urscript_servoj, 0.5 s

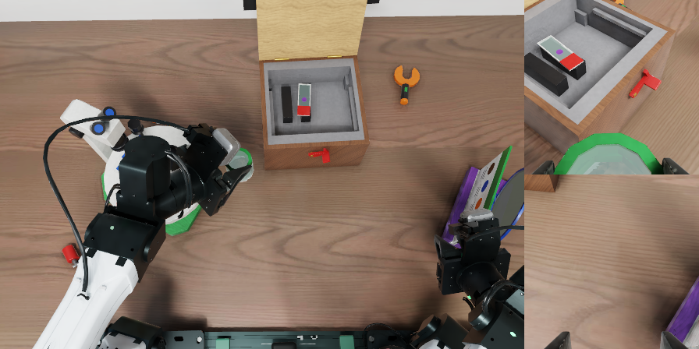R joints -41 26 27 -55 -36 -39, 178 -278 156, 75 10 -65, 15 -99 1, 36. L joints -17 62 40 -11 29 16, 295 80 235, 58 -67 -46, -75 -66 2, 44. Camera 19 23 914, 35 2 -94, 0 -100 -2
servoj([-0.7217, 0.4565, 0.4767, -0.9554, -0.6230, -0.6855]) # right
rq_move(153) # right
servoj([-0.3002, 1.0789, 0.7028, -0.1946, 0.5075, 0.2824]) # left
rq_move(131) # left

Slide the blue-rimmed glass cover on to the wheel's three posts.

servoj([-0.8646, 0.5268, 0.5393, -0.8557, -0.3181, -0.3407]) # right
rq_move(164) # right
servoj([-0.1437, 1.0464, 0.7600, -0.2855, 0.1612, 0.0820]) # left
rq_move(148) # left
